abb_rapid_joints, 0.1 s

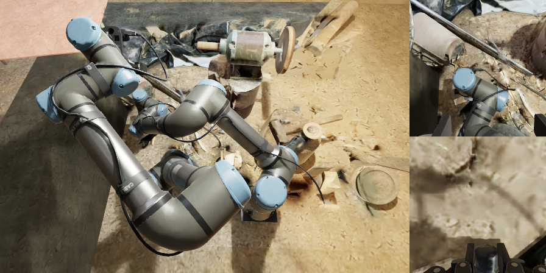R joints -30 -152 -71 -47 92 59, 489 361 22, 0 0 -100, 2 -100 0, 27. L joints -47 -55 -110 -86 72 41, 379 296 597, 46 -3 -89, -3 -100 1, 88. Camera -197 4 1206, 47 1 -88, 3 -100 1
T_ROB_R: MoveAbsJ [-29.5,-151.7,-70.9,-47.1,91.5,59.0], vmax, fine, tool0;
T_ROB_R: g_MoveTo 27.1;
T_ROB_L: MoveAbsJ [-46.9,-54.9,-109.6,-86.0,72.0,41.1], vmax, fine, tool0;
T_ROB_L: g_MoveTo 87.5;

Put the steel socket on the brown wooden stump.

T_ROB_R: MoveAbsJ [-29.7,-151.9,-70.7,-47.4,91.9,58.8], vmax, fine, tool0;
T_ROB_R: g_MoveTo 0.3;
T_ROB_L: g_MoveTo 87.6;
